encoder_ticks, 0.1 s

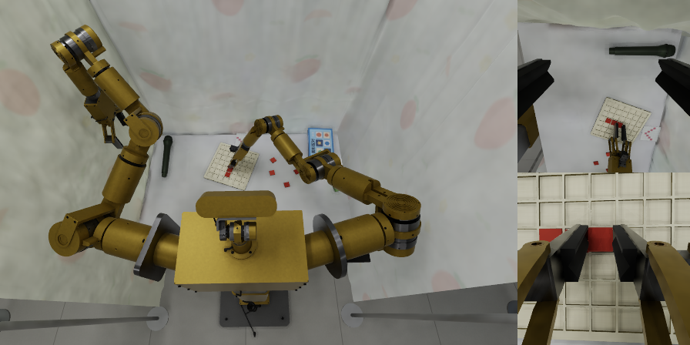R joints -36 107 91 -32 7 73 -42, 484 95 30, 8 40 -91, 94 -34 -7, 24. L joints -35 108 -152 -64 114 134 -40, 404 467 392, 0 3 -100, 100 2 0, 91. Camera -200 -48 1248, 46 0 -89, -1 -100 -1
1642,3270,3078,1680,2129,2881,1569,24,1653,3273,319,1318,3347,3574,1588,91

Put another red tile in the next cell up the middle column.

1640,3270,3079,1677,2126,2882,1571,20,1653,3273,319,1318,3347,3574,1588,91
